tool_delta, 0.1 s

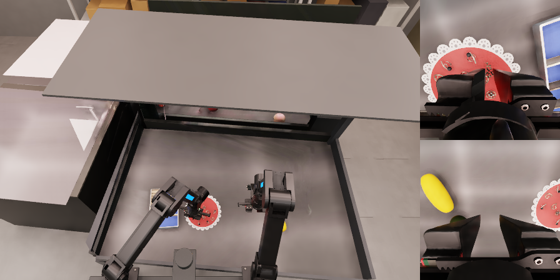R 239 1149 393, 0 100 -2, -100 0 0, 29. L -53 1306 411, -1 100 -2, -97 0 26, 13. Camera 1344, 2 82 57, 100 -2 0

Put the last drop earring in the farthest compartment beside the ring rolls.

R500500500500500500501 L498500497500500500493
